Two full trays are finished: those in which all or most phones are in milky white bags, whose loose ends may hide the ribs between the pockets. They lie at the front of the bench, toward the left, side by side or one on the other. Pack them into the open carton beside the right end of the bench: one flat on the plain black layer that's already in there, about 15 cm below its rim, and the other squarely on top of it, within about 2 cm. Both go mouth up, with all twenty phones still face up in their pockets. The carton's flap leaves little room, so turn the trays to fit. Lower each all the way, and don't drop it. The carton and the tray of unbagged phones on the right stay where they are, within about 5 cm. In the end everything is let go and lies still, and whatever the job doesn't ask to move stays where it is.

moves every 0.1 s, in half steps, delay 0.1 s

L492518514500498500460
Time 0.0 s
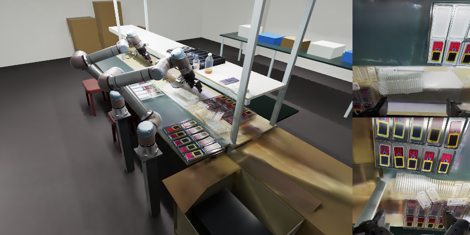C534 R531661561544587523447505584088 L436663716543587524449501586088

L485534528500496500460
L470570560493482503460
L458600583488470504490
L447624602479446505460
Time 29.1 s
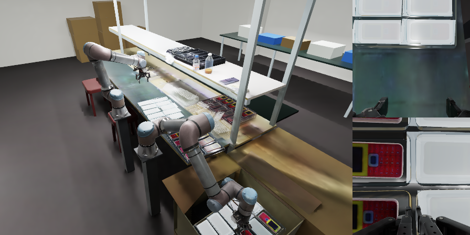C534 R588816408501600500448500585009 L411728745500600500410500457088

R502502501
R500502503
hold
R500502503
R500504503
R500506503
R499508502
R500508500
R500508500
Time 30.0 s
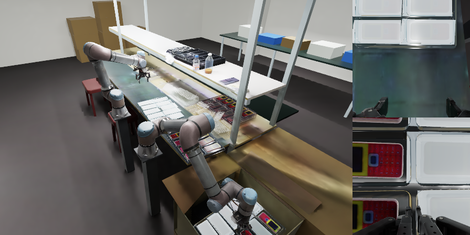C534 R589817409501600500448500585009 L411728745500600500410500457088

R500508500
R501508498
R500506497
R500506497
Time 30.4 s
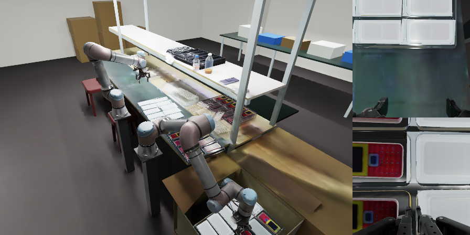C534 R589818409501600500448500585009 L411728745500600500410500457088

R500504497
R500506497
R500506497
R498506499
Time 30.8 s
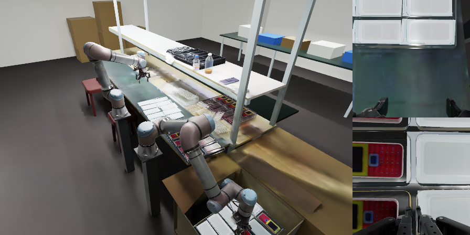C534 R589819409501600500448500585009 L411728745500600500410500457088

R498506499
R498506499
R498508499
R498508499
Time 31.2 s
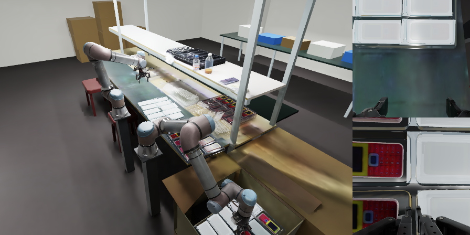C534 R589819409501600500448500585009 L411728745500600500410500457088

R498510499
R500500500
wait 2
R499496502
R498494503
R496494502
R495492504
R495494504
R496494502
R497494500
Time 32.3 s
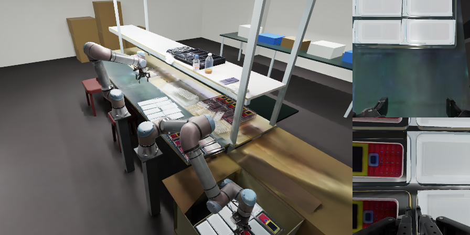C534 R588819409501600500448500585009 L411728745500600500410500457088

R498494499
R498496499
R498496499
hold
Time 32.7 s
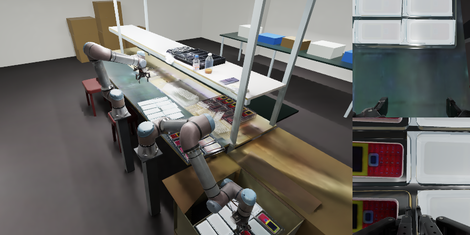C534 R588819410501600500448500585009 L411728745500600500410500457088

hold
hold
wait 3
R502502501500500500514
R502500501500500500512
